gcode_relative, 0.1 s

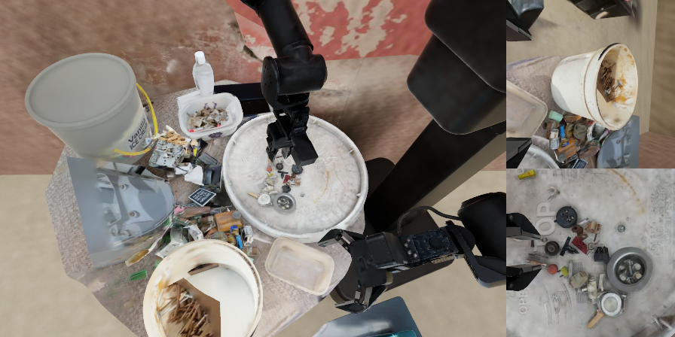R 282 -150 61, 9 -1 -100, 100 -3 9, 33. L 350 210 179, 79 -17 -59, -18 -98 4, 107. Camera 518 268 780, -18 -48 -86, -94 35 0

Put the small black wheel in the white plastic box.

T1 G91 G1 X-1.4 Y2.6 Z-1.0 A0.0 B-0.1 C0.3 S32.7
